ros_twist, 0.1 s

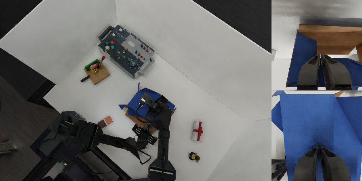R 387 -17 153, 4 34 -94, 100 1 5, 0. L 298 -78 86, 64 5 -77, -6 100 2, 0. Camera 205 -39 1269, 17 13 -98, 64 -77 1

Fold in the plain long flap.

right_twist: {linear: {x: -0.001, y: -0.001, z: -0.005}, angular: {x: 0.00, y: 0.00, z: 0.00}}
right_gripper: {position: 0.000}
left_twist: {linear: {x: -0.079, y: 0.145, z: -0.170}, angular: {x: -0.01, y: -0.02, z: 0.02}}
left_gripper: {position: 0.000}
